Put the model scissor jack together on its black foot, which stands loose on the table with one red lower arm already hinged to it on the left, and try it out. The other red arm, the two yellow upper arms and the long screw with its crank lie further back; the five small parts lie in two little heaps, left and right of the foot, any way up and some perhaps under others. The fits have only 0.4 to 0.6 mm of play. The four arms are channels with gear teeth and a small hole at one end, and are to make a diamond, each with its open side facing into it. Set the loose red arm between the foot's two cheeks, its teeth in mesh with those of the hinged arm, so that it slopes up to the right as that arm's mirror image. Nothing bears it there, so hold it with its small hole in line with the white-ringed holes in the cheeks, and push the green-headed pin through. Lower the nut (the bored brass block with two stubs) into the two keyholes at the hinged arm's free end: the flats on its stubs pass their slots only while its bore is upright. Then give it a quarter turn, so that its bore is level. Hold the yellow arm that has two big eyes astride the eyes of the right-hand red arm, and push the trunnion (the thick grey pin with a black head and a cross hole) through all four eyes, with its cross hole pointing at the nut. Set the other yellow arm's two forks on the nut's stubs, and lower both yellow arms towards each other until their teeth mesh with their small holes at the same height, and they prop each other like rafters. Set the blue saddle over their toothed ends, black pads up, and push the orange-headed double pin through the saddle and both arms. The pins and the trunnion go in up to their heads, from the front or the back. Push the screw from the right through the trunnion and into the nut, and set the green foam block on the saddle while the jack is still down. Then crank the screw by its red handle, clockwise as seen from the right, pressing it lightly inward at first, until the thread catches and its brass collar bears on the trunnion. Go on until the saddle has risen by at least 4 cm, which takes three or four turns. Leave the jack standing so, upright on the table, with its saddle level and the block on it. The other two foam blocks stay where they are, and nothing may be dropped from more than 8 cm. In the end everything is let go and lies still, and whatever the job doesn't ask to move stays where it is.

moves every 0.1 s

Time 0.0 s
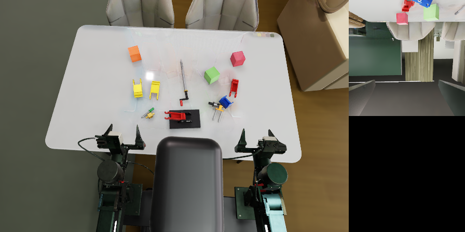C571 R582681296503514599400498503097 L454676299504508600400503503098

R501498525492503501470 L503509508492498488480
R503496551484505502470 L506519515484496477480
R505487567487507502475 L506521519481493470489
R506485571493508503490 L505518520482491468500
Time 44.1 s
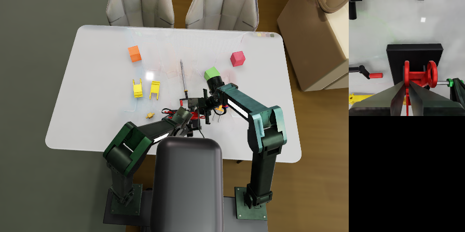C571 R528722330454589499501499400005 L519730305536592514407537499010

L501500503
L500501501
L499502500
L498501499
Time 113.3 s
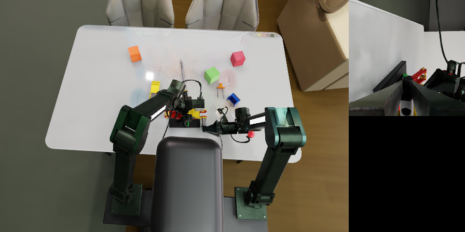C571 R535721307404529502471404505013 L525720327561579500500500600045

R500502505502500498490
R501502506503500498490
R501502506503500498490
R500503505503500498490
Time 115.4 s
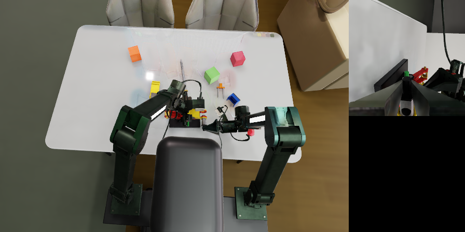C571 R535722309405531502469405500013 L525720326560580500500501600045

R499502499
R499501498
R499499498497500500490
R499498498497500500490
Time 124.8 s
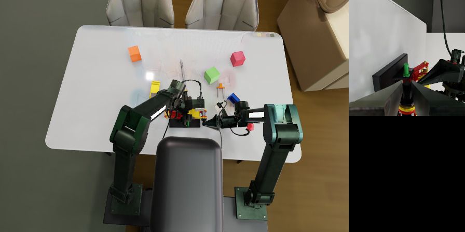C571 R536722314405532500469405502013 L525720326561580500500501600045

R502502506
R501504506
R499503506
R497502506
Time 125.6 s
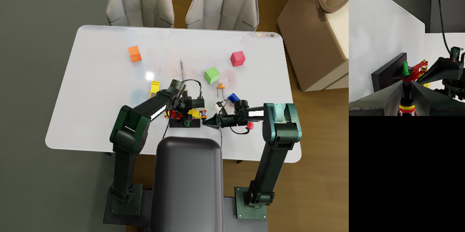C571 R536722315405530499470405504013 L525720327561580500499500600045

R503501512503500499500
R502504513504501499500
R500504513505501499500
R498504513505501498500
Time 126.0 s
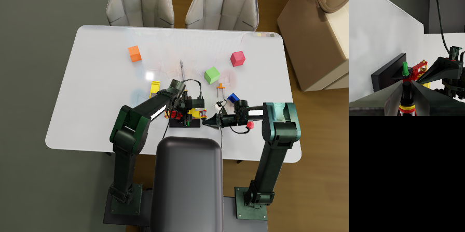C571 R535722315404529498471404506013 L525720327561580500499500600045

R498502513505501498500
R498499513506501497500
R501499513506501497500
R503499512506500497500
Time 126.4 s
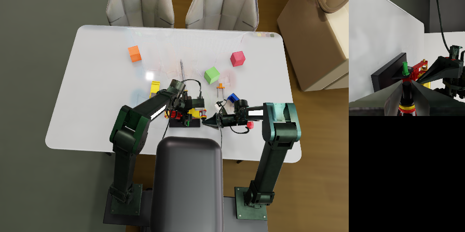C571 R535722315404529499471405507013 L525720327561580500499500600045

R504501512506500498500
R504503512506500499500
R502502512506501499500
R500501512506501498500
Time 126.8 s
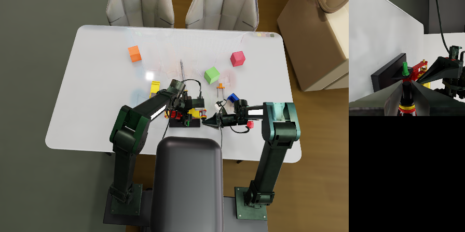C571 R535722315404529498471404506013 L525720327561580500499500600045

R500501512506501498500
R501501512506501497500
R501501512506501497500
R501501512506501498500
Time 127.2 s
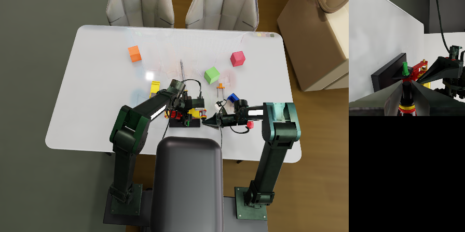C571 R535722315404529498471405506013 L525720327561580500499500600045

R501502512506501498500
R501501512506501498500
R501501512506501498500
R501501512506500498500
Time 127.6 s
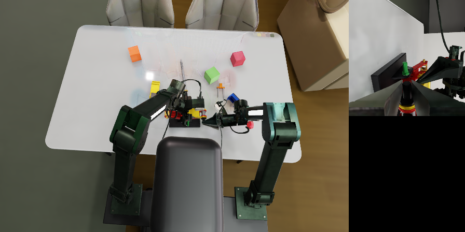C571 R535722315404529498471405506013 L525720327561580500499500600045

R501501512506500498500
R501501512506500498500
R501501512506501498500
R501501512506501498500
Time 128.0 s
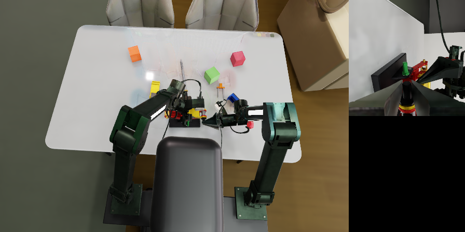C571 R535722315404529498471405507013 L525720327561580500499500600045

R501501512507501498500
R501501509505500498516
R500501506503500499516
R500499500500500500511
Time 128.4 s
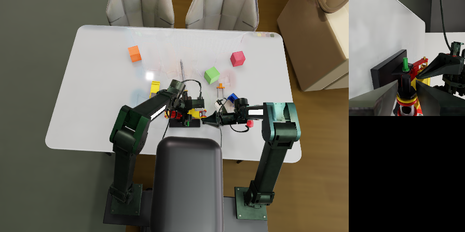C571 R535722317405530500470405504028 L525720327561579500500500600045

R500499493496500501500
R500499494497500501500
R500499497
R500498499
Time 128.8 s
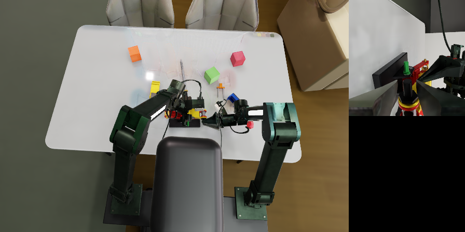C571 R535722316405530499470405507028 L525720327561579500500500600045

R500498500
R500498500
R500498500
hold
hold
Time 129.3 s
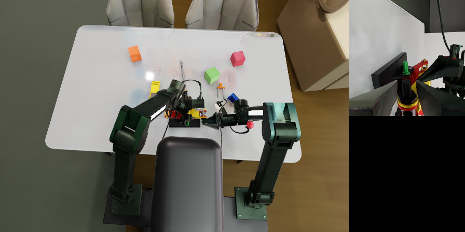C571 R535722316404530499470405506028 L525720327561579500500500600045

hold
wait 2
R500502499503500499500
R501504497506499498500
R501503498505499498500
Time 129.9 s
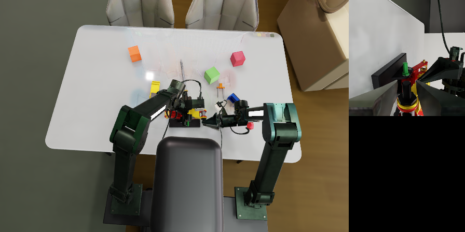C571 R535722315404529499471405504028 L525720327561580500500500600045

R501503500503500498500
R501503500
R501503501
R501502501
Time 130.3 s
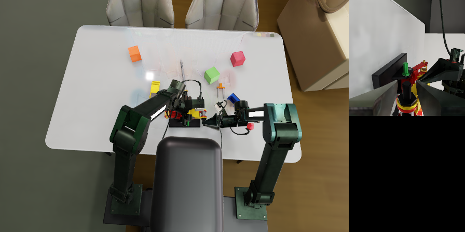C571 R536722315405530500470405502028 L525720327561580500500500600045

R501502501
hold
hold
R500501500500500500490
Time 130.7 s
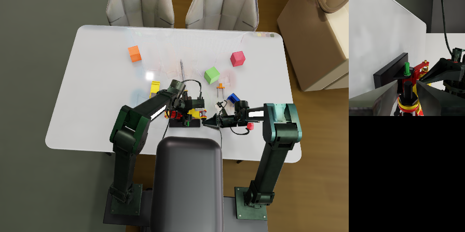C571 R536722315405531500469405502028 L525720327561580500500500600045

R500500500500500500490
R500500500500500500483
R500500500500500500486
R500502500500500499489
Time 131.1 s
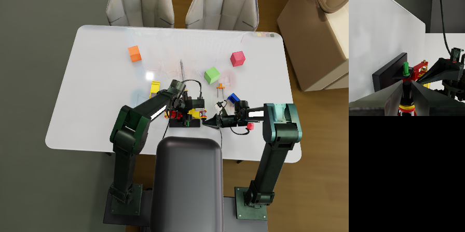C571 R536722315405530500470405502013 L525720327560580500500500600045

R500502500500500499489
R500502500500500499494
R500502500500500499494
R500502500500500499494
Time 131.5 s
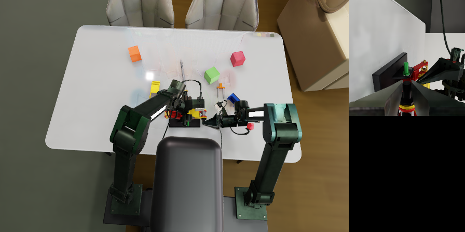C571 R536722315405530500470405502013 L525720327560580500500500600045

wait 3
R500499501
R500497503
R502498504
R504500505
R503503506
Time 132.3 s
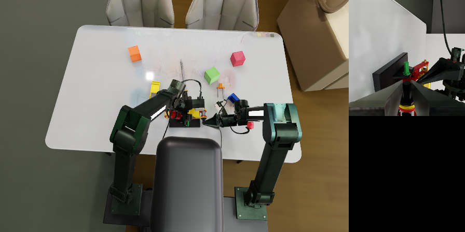C571 R536722315405531499469405502013 L525720327560580500499500600045

R501506506
R498504508
R496503509
R497500510502500498490
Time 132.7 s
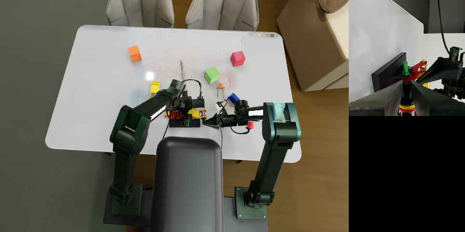C571 R536722315404528499472404503013 L525720327560580501499500600045

R498498512503500498490
R501499512503500498490
R504499513504500498490
R504502513504500498490
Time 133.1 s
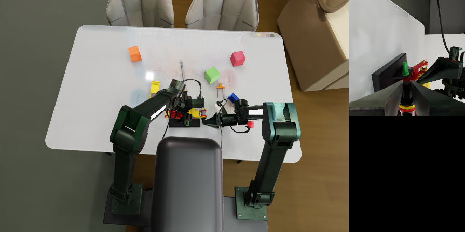C571 R536722316404529498470405505013 L525720327560580501499500600045

R503505513505501499490
R500505513505501499490
R497505513505501498490
R497502513505501497490
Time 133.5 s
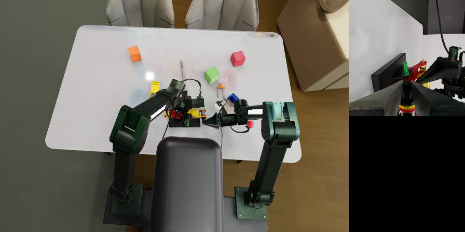C571 R535722316404528498472404504013 L525720328560580501499500600045

R498500512505501497490 L500500498
R501499511504501497490 L501500497
R504498511504501497490 L501500497
R503500511505501498490 L501500497
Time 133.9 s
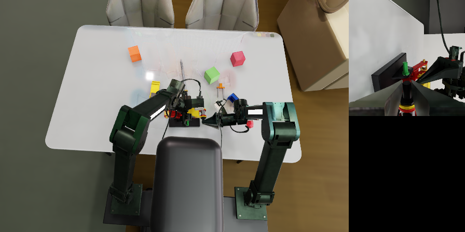C571 R535722316404529498471405505013 L525720328560580501499499600045

R501502511505501498490 L501500497
R501502511505501499490 L501500498
R502502511505501499490 L501500498
R501501511505501499490 L501500498
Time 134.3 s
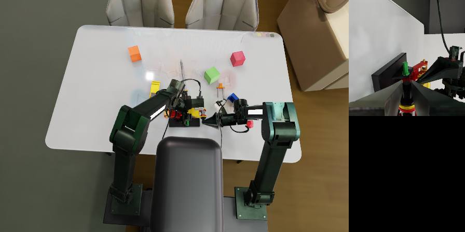C571 R535722316404529498471404505013 L525720328560580501499499600045

R501501511505501498490 L501500498
R502502511505501498490 L501500498
R502502511505501498490 L500500498
R501502511505501498490 L500500498
R501502511505501498490 L500500498
R501502511505501498490 L500500498
R502501511505501498490 L500500498
R502502511505500498490 L500500498
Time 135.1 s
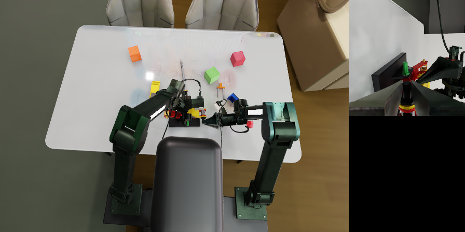C571 R535722316404529498471404505013 L525720328560580501499499600045

R502502511505500498490 L500500498
R501501511505501498490
R501501511505501498490
R501501508503501499517
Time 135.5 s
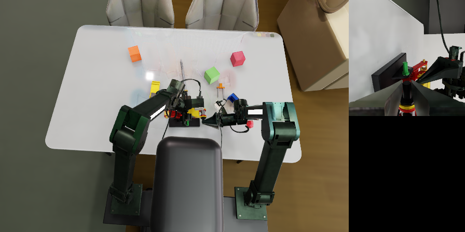C571 R535722316404529498471405505014 L525720327561580501499500600045

R501501505502500499517
R500499501501500500513
R499496494497499503500
R499496494497499504500
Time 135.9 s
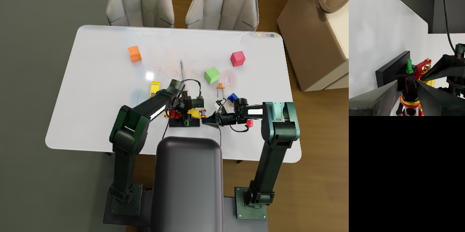C571 R536723317405533498467406504029 L525720327561580501499500600045

R499495497498500504500
R499495499499500504500
R499494499499500504500
R499494499499500504500
R499494499500500504500
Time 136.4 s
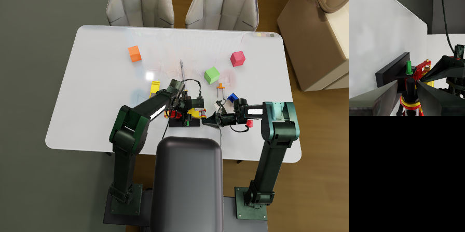C571 R536723317405531498469405504029 L525720327561580501499500600045

R499495500
R499497500
hold
hold
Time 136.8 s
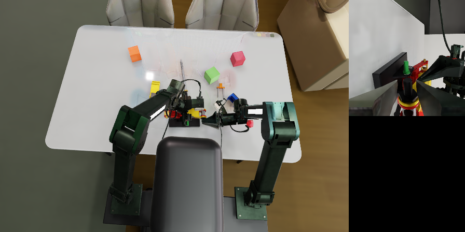C571 R535722317404529498471405504029 L525720327561580501499500600045

hold
R500501498502500499500
R500503497505500498500
R500503498504500498500
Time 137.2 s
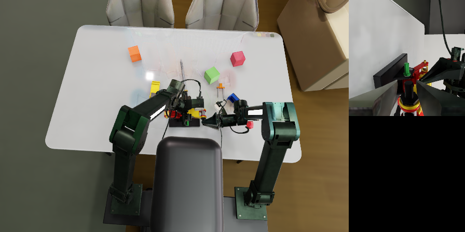C571 R535723315404529498471404503029 L525720327561580501499500600045

R500501501503500498500
hold
hold
hold
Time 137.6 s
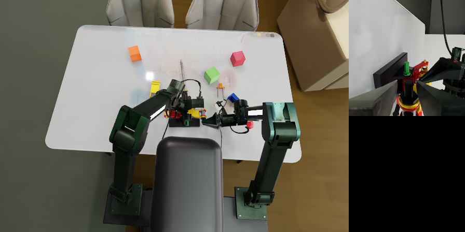C571 R535723316405530499470405501029 L525720327561580501499500600045

R500501499500500498471
R500501500500500499471
R500502500500500499484
R501504500500500498488
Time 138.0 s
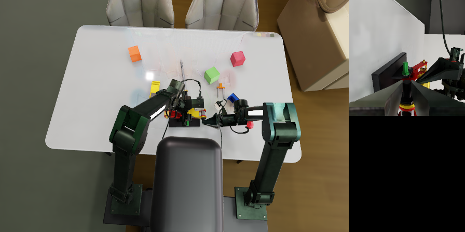C571 R535722316404529499471404501013 L525720327561580501499500600045

R501504500500500498488
R501503499500500499488
R501503500
R500503499
R500502499
R501503500
R501502500
R500502500
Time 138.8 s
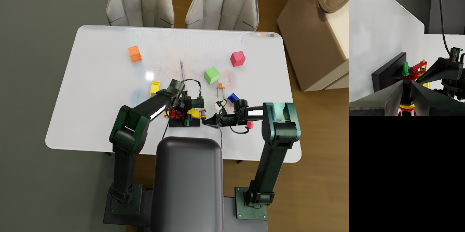C571 R535722316404529499471404501013 L525720327561580501499500600045

R500502499
R501502500
R501502500
R500502499
R500502500
R501502500
R501502500
R500500501
R500497502
R503499504
R505501505
R503504506
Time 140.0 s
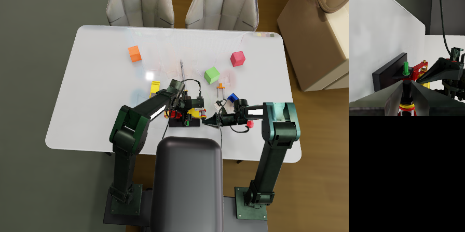C571 R535722316405530498470404501013 L525720327561580501499500600045

R501506507
R498505508
R495504509502501497490
R497501511502501497490
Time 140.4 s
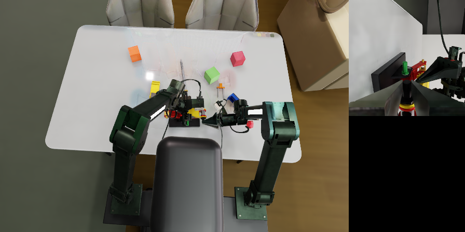C571 R535722316404527498473404503013 L525720327560580501499499600045

R498498512502500496490
R501498513503500496490
R505499514504500497490
R504503514504500498490
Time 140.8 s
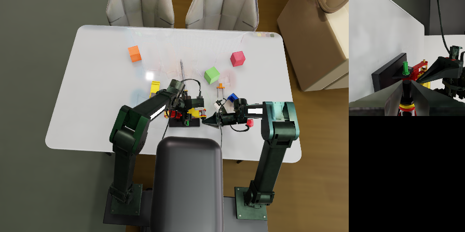C571 R535722316404529496471405505013 L525720328560580501498500600045

R503506513505501499490
R500506513505502499490
R497506513506502498490
R496502513505501497490
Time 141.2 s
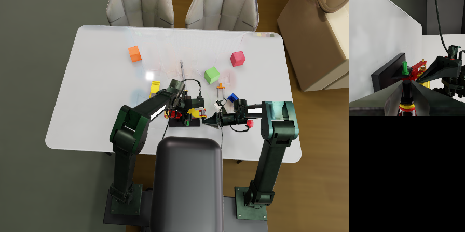C571 R535722316404527497473404505013 L525720328560580501498500600045

R496499514506501496490
R499498513506500496490 L500500498
R502498513506500497490
R503498513506500498490
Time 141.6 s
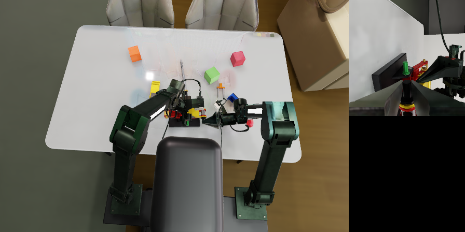C571 R535722316404529497471405506013 L525720328560580501499500600045

R501500513507500498490
R500502513507501499490
R500502513507501499490
R500502513507501499490
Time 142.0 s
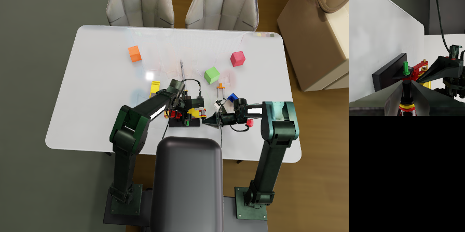C571 R535722316404529497471405506013 L525720328560580501498500600045

R500502513507501499490
R500502513507501499490
R500502513507501499490
R500502513507501498490
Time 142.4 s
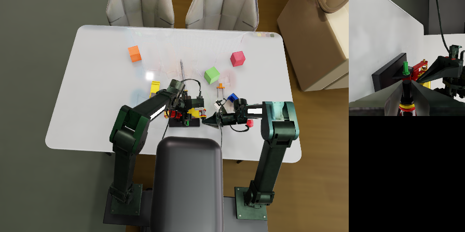C571 R535722316404529497471404506013 L525720328560580501499499600045

R500502513506500498490
R501502513506500498490
R501502513506500498490
R500502513507501498490
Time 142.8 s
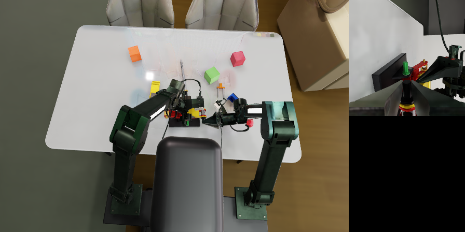C571 R535722316404528497471404506013 L525720328560580501499499600045

R500502513507501498490
R501502514507501498490
R501502513506501498490
R500502513506501498490
R500501510505501498517
